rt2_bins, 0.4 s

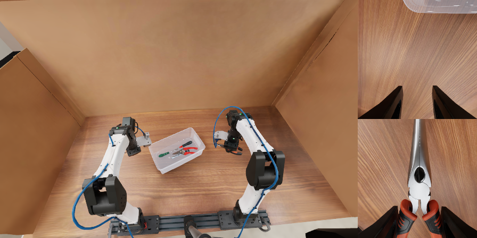R 328 -258 139, -7 0 -100, 90 -43 -7, 46. L 336 279 165, 17 11 -98, -90 -39 -20, 33. Camera -48 27 900, 63 -1 -78, -5 -100 -3

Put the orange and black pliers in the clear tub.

0 138 174 129 128 127 158 252 128 128 128 128 127 128 163
